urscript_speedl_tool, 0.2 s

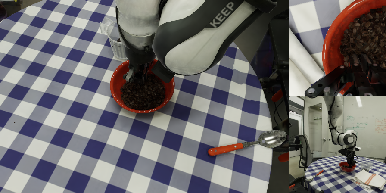R -11 535 331, -1 100 0, -52 0 -85, 7. Camera 564, 0 89 46, 100 0 0

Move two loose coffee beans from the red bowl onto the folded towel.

speedl(in_tool([0.001, 0.001, -0.060, 0.00, 0.00, 0.00]), a=5)
rq_move(255)
